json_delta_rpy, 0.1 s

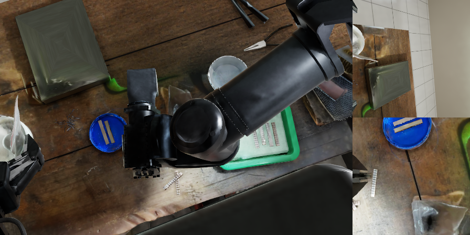R 275 25 47, -1 0 -100, -30 -96 0, 6. L 354 237 224, 81 -9 -58, -13 -99 -3, 107. Camera 147 20 853, 23 -9 -97, -35 -94 0

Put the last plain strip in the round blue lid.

{"right": {"position": {"x": 18.8, "y": 10.2, "z": -3.1}, "rotation": {"roll": 0.2, "pitch": -0.2, "yaw": 3.5}, "grip": 0.00}}
